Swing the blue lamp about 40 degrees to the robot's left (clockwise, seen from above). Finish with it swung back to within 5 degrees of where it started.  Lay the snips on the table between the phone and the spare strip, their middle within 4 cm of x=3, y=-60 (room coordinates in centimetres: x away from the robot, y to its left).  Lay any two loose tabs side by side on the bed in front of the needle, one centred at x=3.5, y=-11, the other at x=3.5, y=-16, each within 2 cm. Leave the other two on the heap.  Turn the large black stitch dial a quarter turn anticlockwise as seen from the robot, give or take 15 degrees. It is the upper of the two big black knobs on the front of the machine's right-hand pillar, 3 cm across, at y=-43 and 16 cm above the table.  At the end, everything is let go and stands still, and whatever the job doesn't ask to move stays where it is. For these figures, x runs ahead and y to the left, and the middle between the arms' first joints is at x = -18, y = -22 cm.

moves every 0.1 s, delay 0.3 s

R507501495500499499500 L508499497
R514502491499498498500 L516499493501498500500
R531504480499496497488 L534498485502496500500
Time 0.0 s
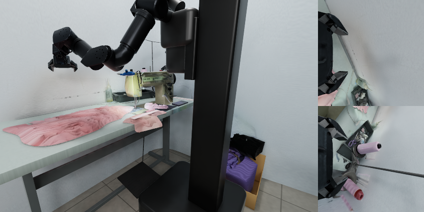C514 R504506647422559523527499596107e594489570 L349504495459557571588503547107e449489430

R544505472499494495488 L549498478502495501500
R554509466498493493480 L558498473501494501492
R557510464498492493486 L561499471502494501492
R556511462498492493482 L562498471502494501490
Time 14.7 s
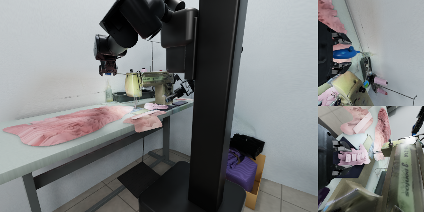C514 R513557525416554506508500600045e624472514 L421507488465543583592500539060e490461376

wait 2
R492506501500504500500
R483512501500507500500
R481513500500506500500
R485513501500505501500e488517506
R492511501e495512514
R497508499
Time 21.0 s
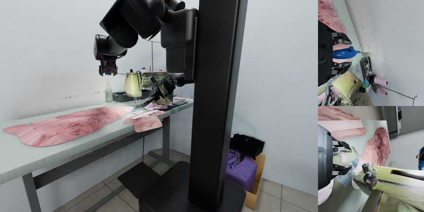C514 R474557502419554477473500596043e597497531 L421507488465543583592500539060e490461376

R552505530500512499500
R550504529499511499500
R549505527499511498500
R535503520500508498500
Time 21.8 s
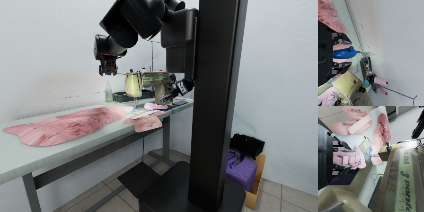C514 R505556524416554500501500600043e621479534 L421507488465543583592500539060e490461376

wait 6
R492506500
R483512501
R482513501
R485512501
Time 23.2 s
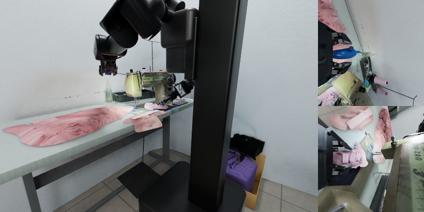C514 R501563525416555501502500600043e618483533 L421507488465543583592500539060e490461376

R499500498500500500495
R499500498500500500495
R499500498500500500495
R500500499500500500495
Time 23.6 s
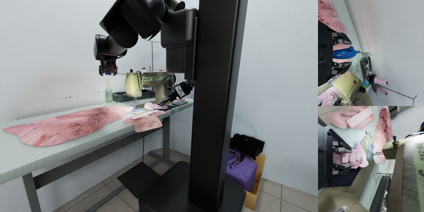C514 R500564525416555501501500600040e617484533 L421507488465543583592500539060e490461376

R500500499500500500495
R500500500500500500495
R500500500500500500495
R500500500500500500495
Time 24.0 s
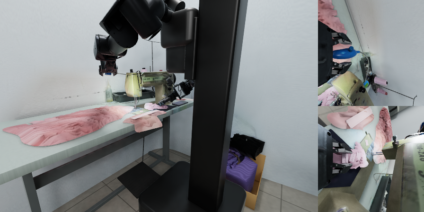C514 R500564525416555501501500600034e616485533 L421507488465543583592500539060e490461376

R500500500500500500495
R500500500500500500508
R500497500
R500493500
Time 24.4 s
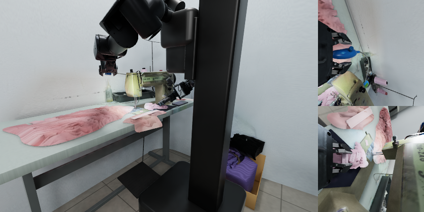C514 R500564524416555501501500600033e617484532 L421507488465543583592500539060e490461376

R500485500
R500480501
R500486502
R501495502
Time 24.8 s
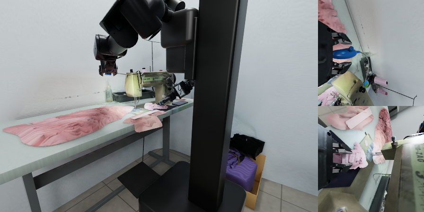C514 R500561524416555501501500600033e617484533 L421507488465543583592500539060e490461376

R501500502
hold
hold
hold
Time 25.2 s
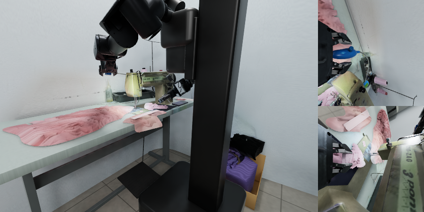C514 R500558524416555501501500600033e618483533 L421507488465543583592500539060e490461376

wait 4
R494499496500497500500
R488499492501493500500
R472498482503484499500
R461498474505478498500
R450494473506476500500
R447494471505475500500
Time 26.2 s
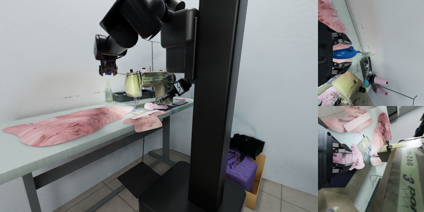C514 R497559520418557492489499599033e614486536 L421507488465543583592500539060e490461376

R456501480504481500500
R465507489503488501500
R479518495502495501500
R484521498
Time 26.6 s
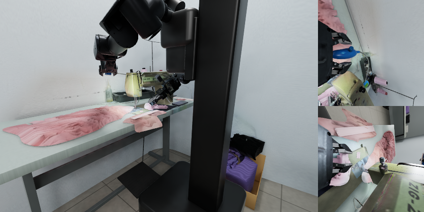C514 R479559509426560470458493591033e600496541 L421507488465543583592500539060e490461376

R493519499
R496511499
R498505499500500500514
R498501498500500500512
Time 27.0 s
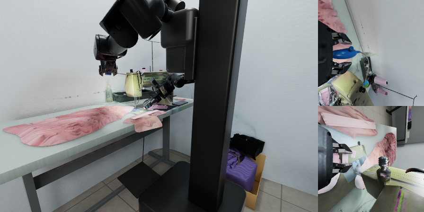C514 R474566508426560468455491589033e592500542 L421507488465543583592500539060e490461376

R499499498499499500508
R499500498
hold
hold
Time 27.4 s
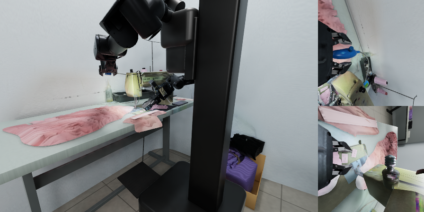C514 R473567508427560468454492589043e590500542 L421507488465543583592500539060e490461376

hold
hold
hold
hold
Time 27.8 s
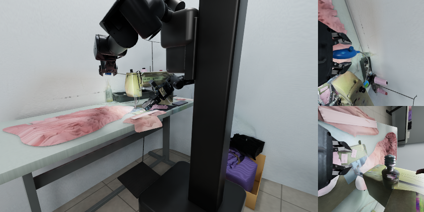C514 R473568508427560467454492588043e591500542 L421507488465543583592500539060e490461376

hold
R503486499
R507472499
R520465502495506504500
R532468507489512507500
R548480511481520510500
R554486514476526513500
R561495516474527512500
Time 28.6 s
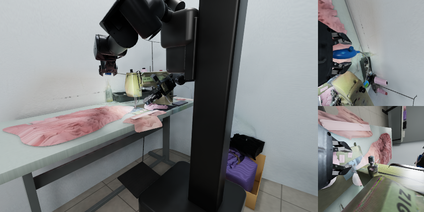C514 R478554509420552469462497592043e600495541 L421507488465543583592500539060e490461376

R560495516474527513500
R556493522474528513500
R551491525473528513500
R545488533474527514500
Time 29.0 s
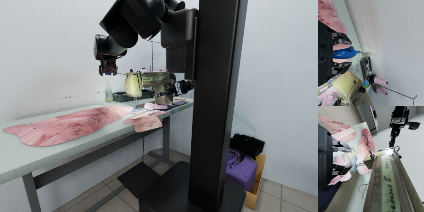C514 R497545516403522489496528596043e616484533 L421507488465543583592500539060e490461376

R542486536475527515500
R537483542475527516500e505489480
R534482544474527516500e508486485
R531479547476526515500
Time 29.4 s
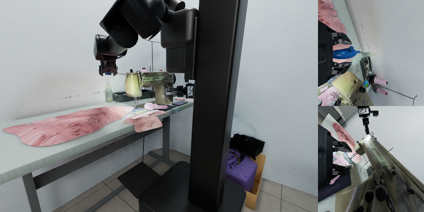C514 R516539532403503525521564574043e621479523 L421507488465543583592500539060e490461376

R530480545477524515500
R522484532484517511500
R513488520490511507500
R506495510495505503500
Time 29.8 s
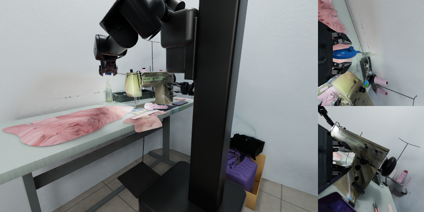C514 R529533551420499560524590535043e623475519 L421507488465543583592500539060e490461376

R502497504
hold
Re500498496
Re500498496
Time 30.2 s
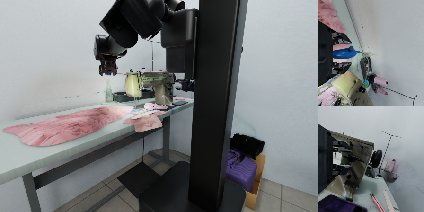C514 R531529556426499567522594525043e625472519 L421507488465543583592500539060e490461376

hold
hold
hold
hold
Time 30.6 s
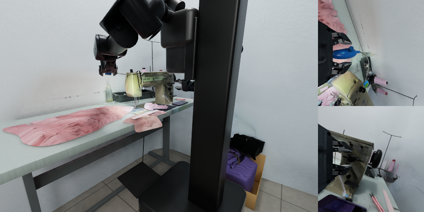C514 R532529556426500567522594525043e626472518 L421507488465543583592500539060e490461376

R494501507
R488500514
R486498515
R489498512
R491499508
R492499507
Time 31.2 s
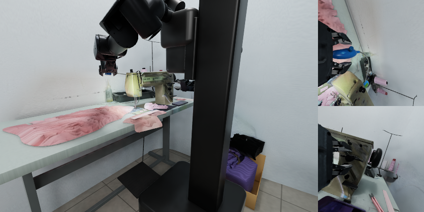C514 R528530560426500567522594524043e625473519 L421507488465543583592500539060e490461376

R495499504501500500494
R498499502501500500494
R500500501500500500488
R500500501500500500488
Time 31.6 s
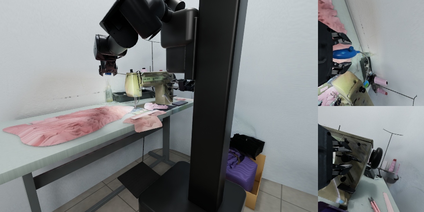C514 R526530562426500567522594525042e624475521 L421507488465543583592500539060e490461376

R500500501500500500488
R500500501500500500488
R500500500500500500488
R500500500500500500494
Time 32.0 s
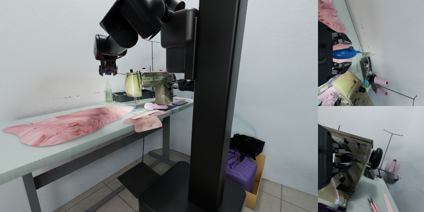C514 R526530562426500567522594525030e624475521 L421507488465543583592500539060e490461376

R500500500500500500494
R500499500504500497494
R500499500508500494504
R500499500511500491500
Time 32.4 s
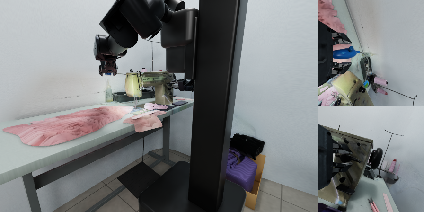C514 R526530562426500567522594525030e623475520 L421507488465543583592500539060e490461376

R499499500512500488500
R499498499514501486500
R499498499516501485500e494502485
R499499499517500485500
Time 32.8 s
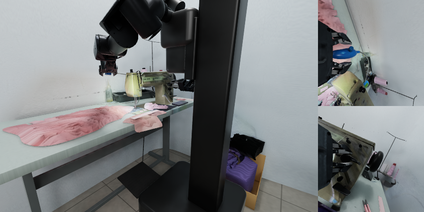C514 R525529562425500566534586539030e622476519 L421507488465543583592500539060e490461376

R499499499517500485500
R499499499516501486500
R499500499514501487500
R500500500511501490500e499500497
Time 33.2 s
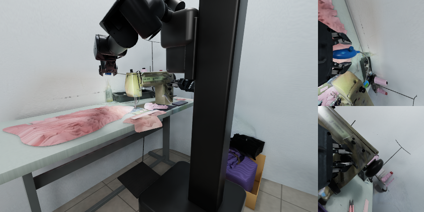C514 R525528562425500566551564558030e621476514 L421507488465543583592500539060e490461376

R500500500508500492500e501500503
R500500500504500495500
hold
hold
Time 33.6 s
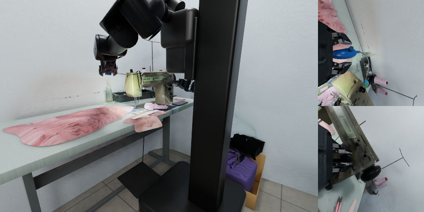C514 R525528561425499567559545567030e620476511 L421507488465543583592500539060e490461376

hold
hold
R500501500500500500514
R500501500500500500511
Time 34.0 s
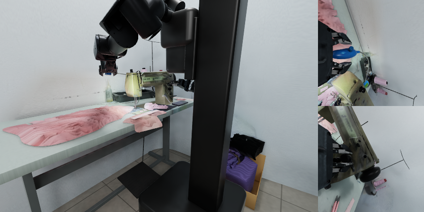C514 R524528561425500566560543568030e620476511 L421507488465543583592500539060e490461376

R500501500497500504508
R500500500493500508500e502505517
R499501498490499510500e504505523
R498501498488498511500
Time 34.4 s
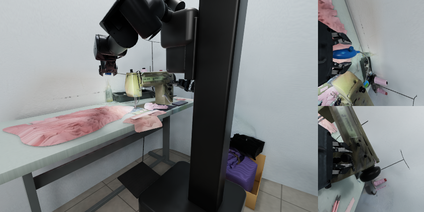C514 R525528562426500568560546566040e620476513 L421507488465543583592500539060e490461376

R498501498485498514500
R498500498484498516500
R497500498484498517500
R497499498484498517500
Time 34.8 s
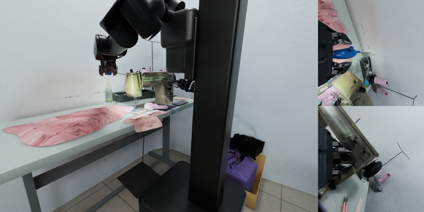C514 R526529563427500568551566555040e621478520 L421507488465543583592500539060e490461376

R497498498485499515500
R498498498487499513500e504496505
R498499498490499511500e504495502
R501500500491499509500
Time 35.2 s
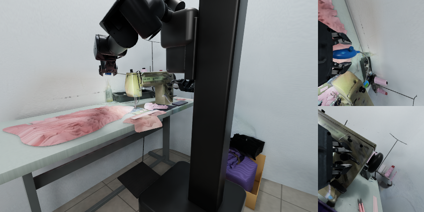C514 R526530563427500568534587536040e622478526 L421507488465543583592500539060e490461376

R500499499495499505494
R500498499500499501494
R500499499501500500488
R500500499500500500488
